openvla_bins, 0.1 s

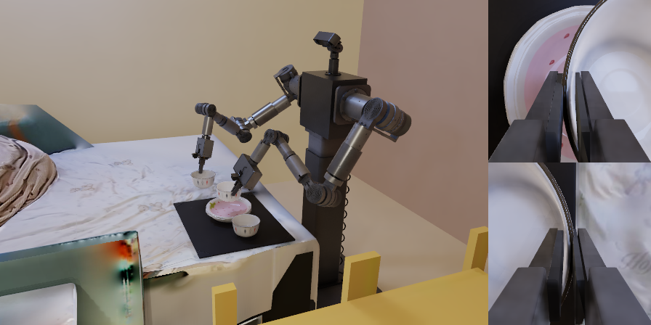R -212 40 2089, -17 98 6, -33 -12 94, 4. L -46 129 1859, -51 80 32, -33 -52 78, 5. Camera 905, 0 -94 -34

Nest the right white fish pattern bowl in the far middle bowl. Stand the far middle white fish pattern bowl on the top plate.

128 128 128 128 128 128 0 127 131 129 128 128 128 0
